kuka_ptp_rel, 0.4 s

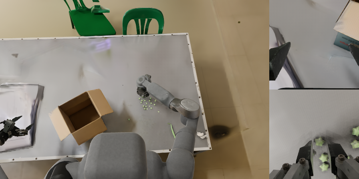R joints 1 68 -60 58 144 -23 61, 558 -120 17, 9 -2 -100, -35 -94 -1, 23. L joints 102 -45 -87 -86 -24 10 74, 305 582 274, 71 -38 -59, -49 -87 -3, 88. Camera -1 -36 1453, 39 -1 -92, 0 -100 1

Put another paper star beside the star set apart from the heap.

R: PTP_REL {A1 -0.12, A2 0.25, A3 -0.12, A4 -0.60, A5 -0.16, A6 -0.32, A7 -0.37}
R: GRIP(14.7)
